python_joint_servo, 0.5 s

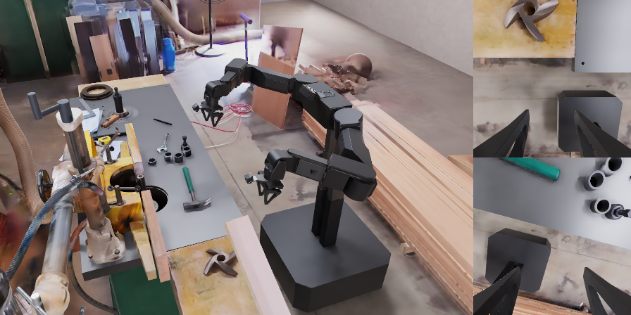R joints -97 44 88 -97 -91 -39 89, 602 -222 245, 13 4 -99, 26 -97 0, 68. L joints 80 -64 -70 101 80 35 -90, 574 378 227, 26 -1 -97, 0 -100 1, 50. Torso joints 100. Base. Camera 1092 1492 1249, -28 -78 -56, -94 34 0
right.servo_j([-1.688, 0.766, 1.540, -1.699, -1.590, -0.674, 1.560])
right.gripper.move(0.068)
left.servo_j([1.399, -1.121, -1.216, 1.756, 1.394, 0.608, -1.563])
left.gripper.move(0.050)
torso.move(0.100)
base.move(0.000, 0.000, 0.000)

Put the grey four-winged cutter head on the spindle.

right.gripper.move(0.067)
left.gripper.move(0.049)
base.move(0.024, -0.006, -0.001)
